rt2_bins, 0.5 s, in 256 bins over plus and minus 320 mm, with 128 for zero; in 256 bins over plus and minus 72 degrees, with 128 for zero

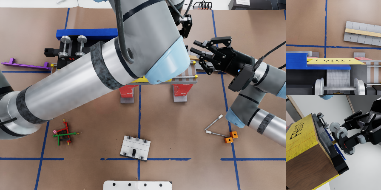R 540 -194 299, 45 89 3, 44 -25 86, 24. L 511 -69 355, 1 0 -100, 2 -100 0, 76. Camera 188 -17 806, 35 -1 -94, -1 -100 1

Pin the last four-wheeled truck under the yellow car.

0 128 128 128 128 128 128 186 128 128 126 128 128 128 149
